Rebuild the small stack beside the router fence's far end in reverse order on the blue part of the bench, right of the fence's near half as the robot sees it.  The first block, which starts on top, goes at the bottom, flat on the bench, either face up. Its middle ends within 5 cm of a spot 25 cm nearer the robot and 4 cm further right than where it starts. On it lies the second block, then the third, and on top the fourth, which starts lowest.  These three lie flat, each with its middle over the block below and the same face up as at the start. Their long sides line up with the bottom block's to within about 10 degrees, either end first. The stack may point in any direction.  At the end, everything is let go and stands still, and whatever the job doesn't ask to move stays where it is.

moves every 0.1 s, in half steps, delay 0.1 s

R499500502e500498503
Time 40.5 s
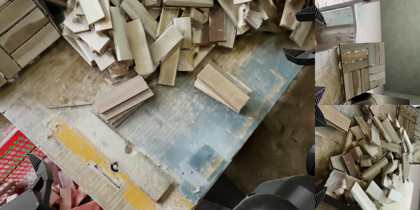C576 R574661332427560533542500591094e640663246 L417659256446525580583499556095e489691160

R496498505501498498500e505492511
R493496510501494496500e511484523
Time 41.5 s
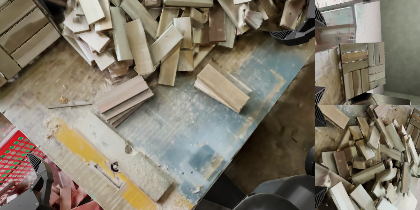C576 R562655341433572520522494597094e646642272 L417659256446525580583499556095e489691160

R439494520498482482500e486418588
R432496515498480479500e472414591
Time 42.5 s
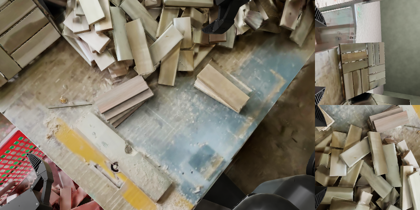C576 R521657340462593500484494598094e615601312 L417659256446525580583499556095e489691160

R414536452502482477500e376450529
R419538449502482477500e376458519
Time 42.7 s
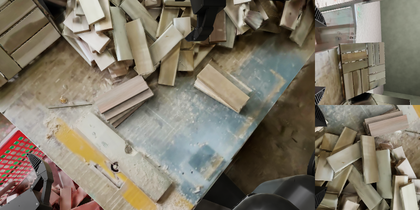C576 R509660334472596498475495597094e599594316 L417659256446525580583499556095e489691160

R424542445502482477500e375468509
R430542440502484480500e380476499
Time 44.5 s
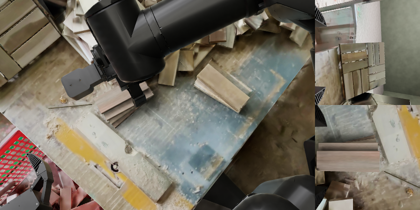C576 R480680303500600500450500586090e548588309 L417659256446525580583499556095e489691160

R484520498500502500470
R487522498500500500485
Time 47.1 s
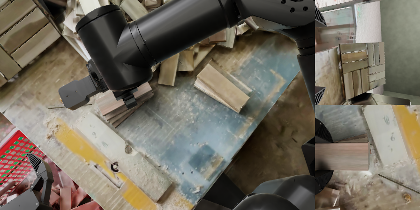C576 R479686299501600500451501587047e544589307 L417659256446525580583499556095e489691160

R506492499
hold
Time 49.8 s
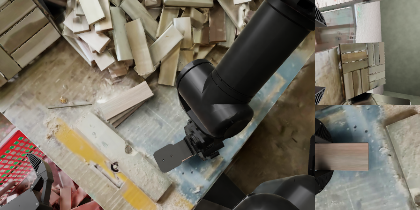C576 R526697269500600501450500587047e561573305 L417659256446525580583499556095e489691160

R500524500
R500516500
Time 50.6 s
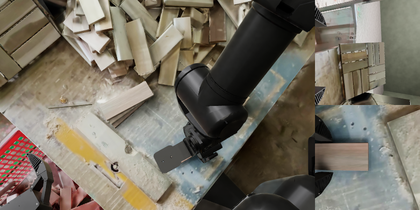C576 R526702269501600501450500587058e558576307 L417659256446525580583499556095e489691160

hold
hold
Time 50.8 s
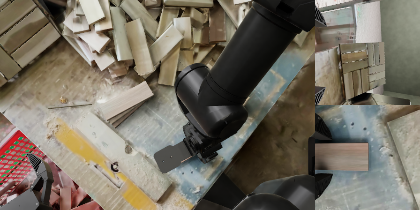C576 R526702269501600501450500587059e558576307 L417659256446525580583499556095e489691160

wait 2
R500490500
R500480500
R494474501
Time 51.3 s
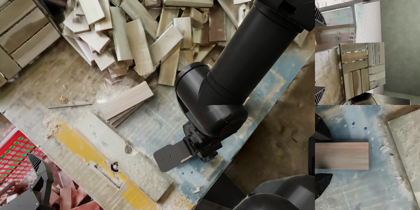C576 R526701270501600501451500587059e558575306 L417659256446525580583499556095e489691160

R490474503
R490478503
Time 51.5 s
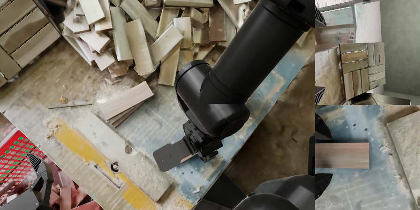C576 R525698270501600500450500587059e560573305 L417659256446525580583499556095e489691160

R485480507
R483480510
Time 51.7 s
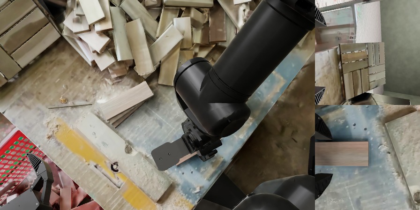C576 R525696270501600500450500587059e561572305 L417659256446525580583499556095e489691160

R483482510
R489490505
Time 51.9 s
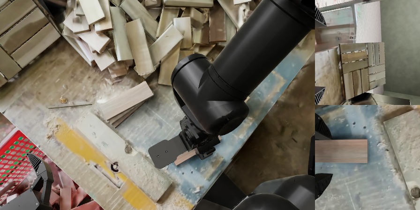C576 R523694272501600500451500587059e561571304 L417659256446525580583499556095e489691160

R494496501
hold
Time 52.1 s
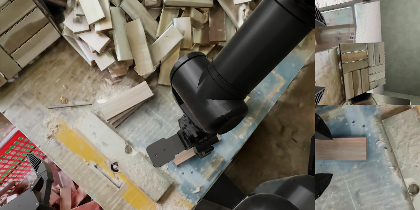C576 R522694272501600501451500587059e561570304 L417659256446525580583499556095e489691160

hold
R490500503e499504502
R467500511499494502500e489512505
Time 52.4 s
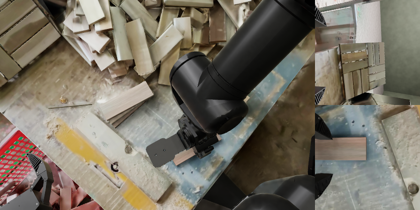C576 R522694272501600501450500587059e561570304 L417659256446525580583499556095e489691160

R435500522498488503500e479524509
R407498534498486503500e466536513
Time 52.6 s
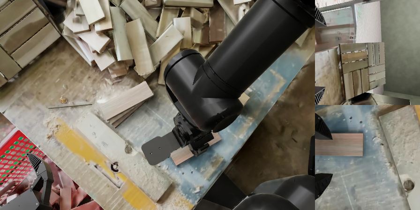C576 R516693275500600500446500584059e559573305 L417659256446525580583499556095e489691160

R388496545499488504500e459546512
R381492555500492503500e456552513
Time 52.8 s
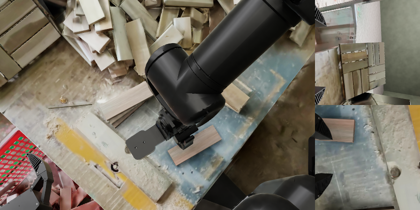C576 R505693280499600500442499581059e555577306 L417659256446525580583499556095e489691160

R387488561502500501500e456558513
R398486562502508501500e460558511
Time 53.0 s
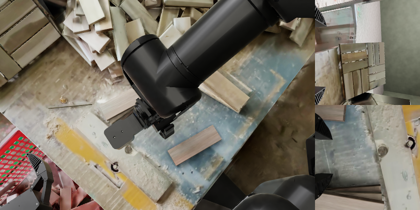C576 R493691287499600501441498581059e551583307 L417659256446525580583499556095e489691160

R418488559498512499500e465556507
R437490553497516498500e472550505
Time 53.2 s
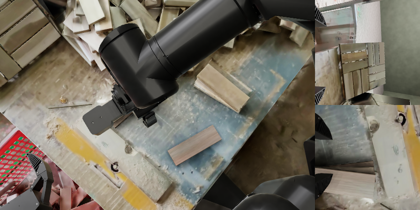C576 R484690294500600502444498583059e547588308 L417659256446525580583499556095e489691160

R456494540497516498500e478540504
R476498522497510500500e489524502
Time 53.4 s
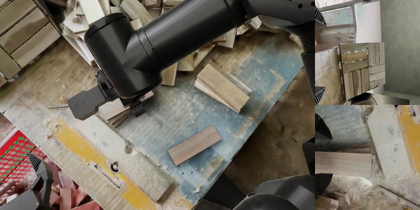C576 R480689299501600501449500586059e545592309 L417659256446525580583499556095e489691160

R491502506e496510502
hold
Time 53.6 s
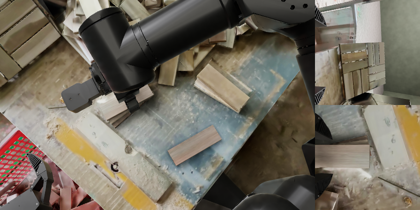C576 R479689299500600500451500587059e545593309 L417659256446525580583499556095e489691160

hold
hold
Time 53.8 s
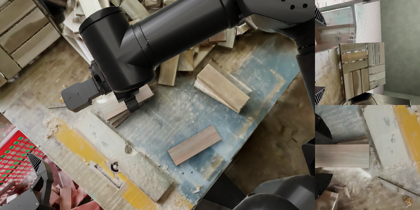C576 R479689299500600500451500587059e545594309 L417659256446525580583499556095e489691160

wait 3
R500510500
R501520498
R501526498
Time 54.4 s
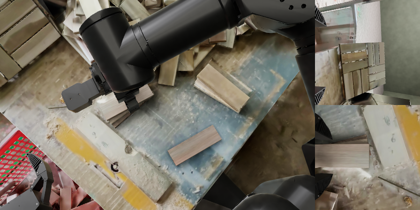C576 R478691299500600501450499587059e544595309 L417659256446525580583499556095e489691160

R501526498e491502496
R501520498e490496493
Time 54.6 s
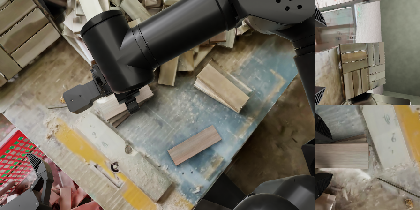C576 R478693299500600500450500587059e544595309 L417659256446525580583499556095e489691160

R502512501
R502512501
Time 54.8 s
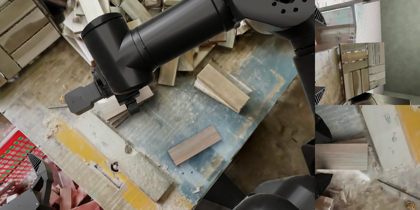C576 R478694299500600500450500587059e544595309 L417659256446525580583499556095e489691160

R501510498501500498460
R503506500500500497460
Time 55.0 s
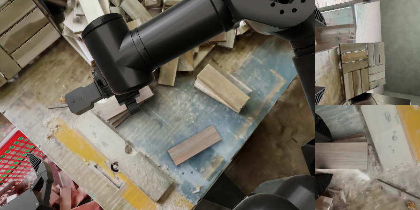C576 R478696299500600501451500587051e543595309 L417659256446525580583499556095e489691160

R501502498498500499460
R502502501500500500460
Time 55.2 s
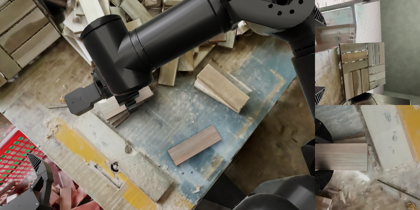C576 R478696299500600500450500587047e543596308 L417659256446525580583499556095e489691160

R502502501500500500460
R503502500500500500460
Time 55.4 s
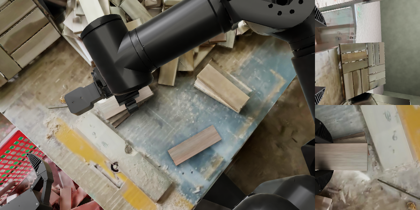C576 R478696299500600500451500587047e543596308 L417659256446525580583499556095e489691160

R503492500
R501482498
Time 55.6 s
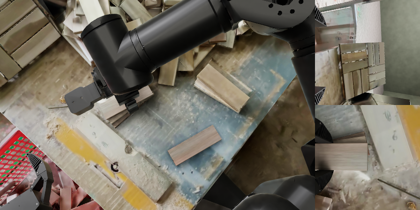C576 R478695299500600500451500587047e543595308 L417659256446525580583499556095e489691160

R506474495
R511472491
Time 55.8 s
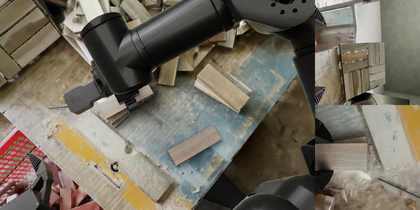C576 R479693299500600500451500587047e544594308 L417659256446525580583499556095e489691160

R507484493
R509486491e506478495
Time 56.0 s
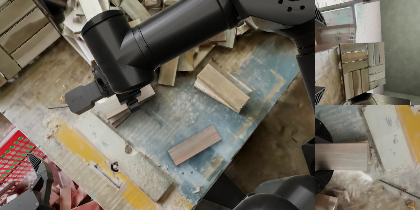C576 R480691299500600500451500587047e545592308 L417659256446525580583499556095e489691160

R518484488e511474495
R515488493
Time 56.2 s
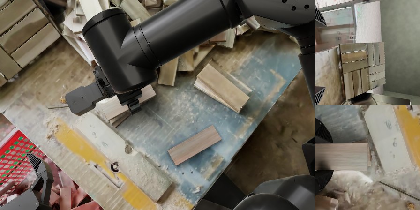C576 R481689297500600500451500587047e545591308 L417659256446525580583499556095e489691160

R508496496
R504500498
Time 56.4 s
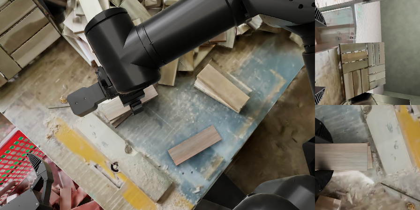C576 R482689297500600500451500587047e546590308 L417659256446525580583499556095e489691160

hold
hold
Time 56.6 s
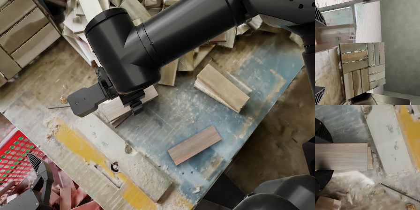C576 R482689297500600500451500587047e546589308 L417659256446525580583499556095e489691160

R506500495e503496500
R519504484500496500490e510488500
R536508467500492503490e519478501
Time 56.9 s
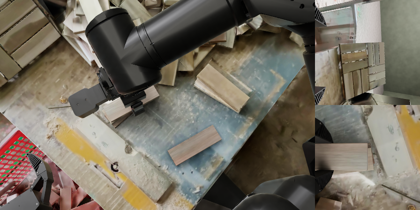C576 R483689296500600500450500587047e547589308 L417659256446525580583499556095e489691160

R557510452500490503490e529470501
R577512442499490502490e534464500
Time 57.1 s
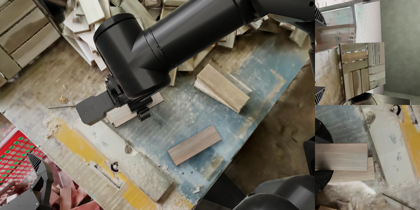C576 R487690292499600500448499585047e549586308 L417659256446525580583499556095e489691160

R593512436500494500490e540460499
R607512434e544462497
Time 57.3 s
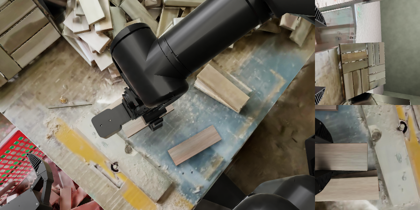C576 R498692284498600500446499584047e554582308 L417659256446525580583499556095e489691160

R612508438498502499490e545462496
R611504445498506496490e545466496
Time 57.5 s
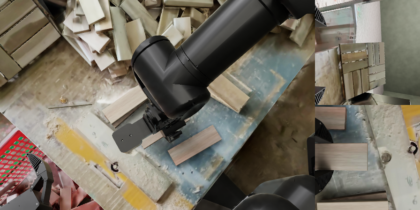C576 R509693277498600499446499584047e558578308 L417659256446525580583499556095e489691160

R600500457501508496490e538472495
R579500466502506497490e530480497
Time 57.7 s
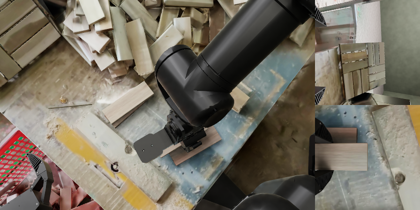C576 R517693273499600500448500586047e562576308 L417659256446525580583499556095e489691160

R550500482e518488498
R520500492e508494499
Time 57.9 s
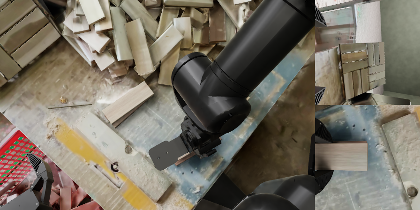C576 R524693270500600500450500587047e564574307 L417659256446525580583499556095e489691160

R504500498
hold
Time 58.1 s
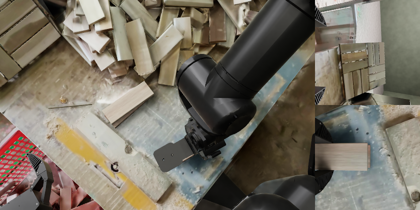C576 R526693269500600501450500587047e565573307 L417659256446525580583499556095e489691160

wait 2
R500512500
R500522500
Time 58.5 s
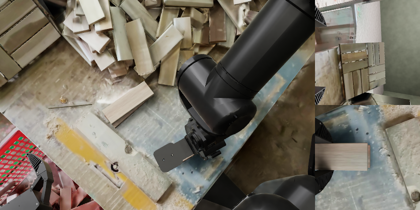C576 R526693269500600501450499587047e564574307 L417659256446525580583499556095e489691160

R501518498
R500516500
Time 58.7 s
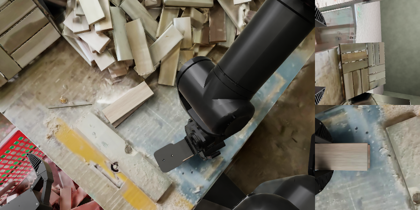C576 R526695269500600500450500587047e564575308 L417659256446525580583499556095e489691160

R497520500
R500516500
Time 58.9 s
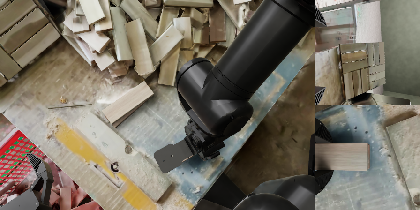C576 R526697269500600500450500587047e563576308 L417659256446525580583499556095e489691160

R499510502
R496510502
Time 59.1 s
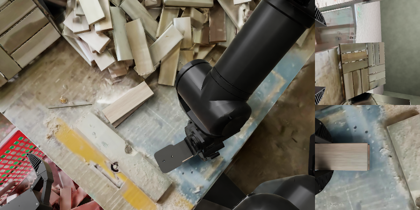C576 R526698269500600500450500587047e562577309 L417659256446525580583499556095e489691160

R497508500500502500514
R500504500500502500514
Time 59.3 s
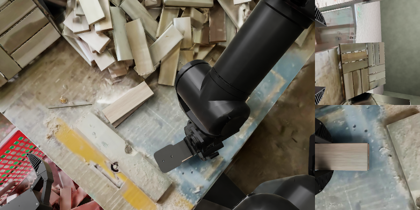C576 R526699269500600500450500587047e561577309 L417659256446525580583499556095e489691160

R500502500500500500512
R500500500498500499505
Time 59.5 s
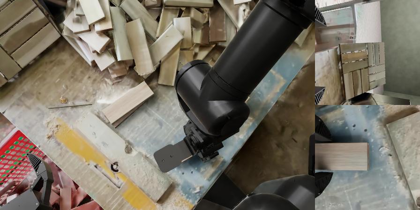C576 R526699269500600501451500587058e561578309 L417659256446525580583499556095e489691160

hold
hold
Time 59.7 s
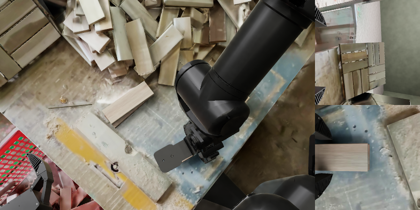C576 R526699269501600500451500587059e561578309 L417659256446525580583499556095e489691160

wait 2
R497490500
R498480499
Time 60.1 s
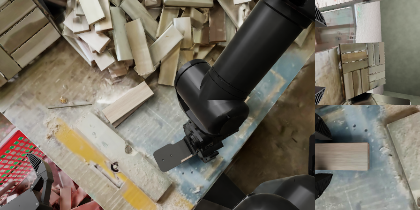C576 R526698269501600500450501587059e562577309 L417659256446525580583499556095e489691160

R492474504
R490476507
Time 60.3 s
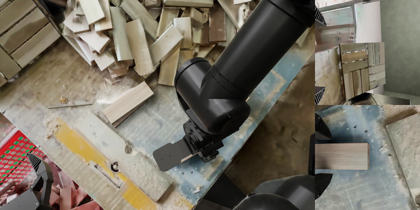C576 R526696269501600500450501587059e563576308 L417659256446525580583499556095e489691160

R482478512
R479480512
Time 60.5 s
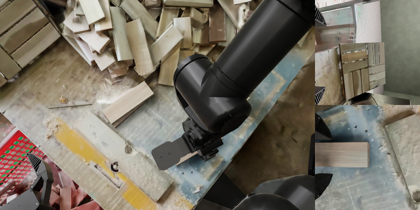C576 R524694270501600500450501587059e564574307 L417659256446525580583499556095e489691160

R483488510
R492496504
